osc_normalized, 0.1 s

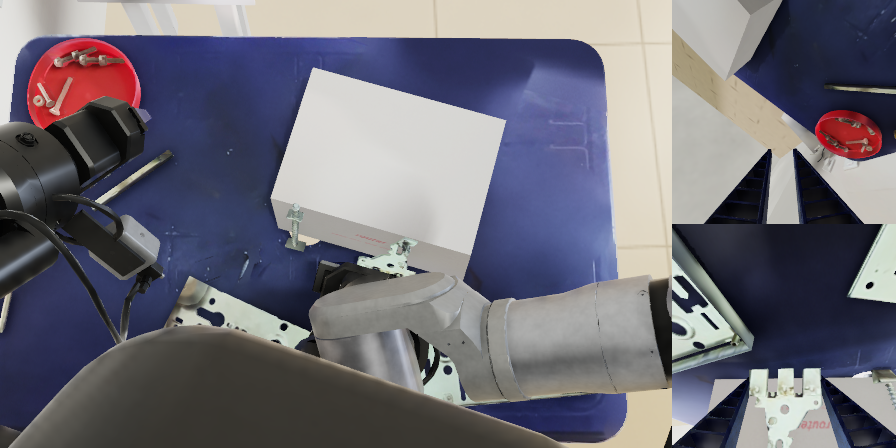R 299 -20 22, 34 1 -94, -4 100 -1, 69. L 336 246 172, 59 -14 -80, -55 65 -52, 24. Camera 137 -16 906, 22 7 -97, 31 -95 0

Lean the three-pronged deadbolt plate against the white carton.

[0.006, -0.001, -0.004, 0.000, 0.000, 0.000, 0.03, 0.000, 0.000, 0.000, 0.000, 0.000, 0.000, 0.54]
